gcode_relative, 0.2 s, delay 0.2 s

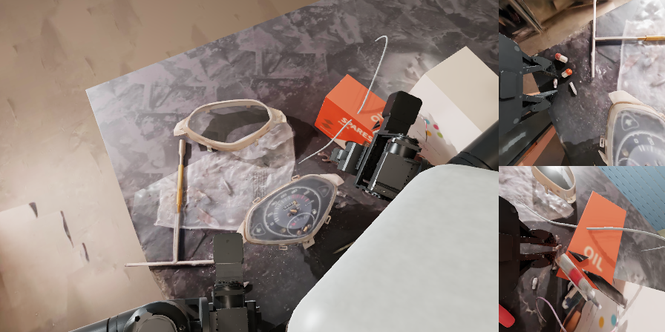R 309 -229 28, 38 -14 -91, -72 -67 -19, 11. L 134 125 15, 0 1 -100, -42 -91 0, 37. Camera 167 76 772, 28 -15 -95, -47 -88 0

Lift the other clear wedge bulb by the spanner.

T1 G91 G1 X-0.2 Y0.1 Z0.4 A0.0 B0.0 C0.0 S0.0
T2 G91 G1 X0.0 Y0.0 Z0.0 A0.0 B0.0 C0.0 S37.0
